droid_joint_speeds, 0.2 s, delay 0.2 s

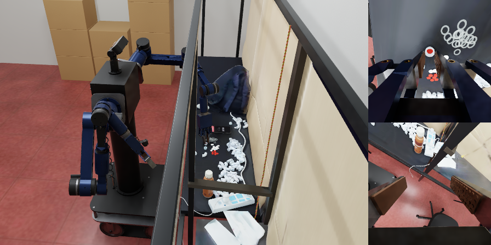R joints 87 -68 -147 87 141 -22, 237 -507 311, 55 0 -84, 47 -82 31, 75. L joints 1 75 -64 84 -62 -2, 460 45 32, 11 -18 -98, 86 50 0, 18. Camera 491 -1559 1264, -9 82 -56, 99 10 0

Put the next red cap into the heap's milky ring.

[0.00, 0.00, 0.00, 0.00, 0.00, 0.00, 0.00, -0.06, 0.58, 0.99, -0.25, -0.11, 0.45, 0.74]
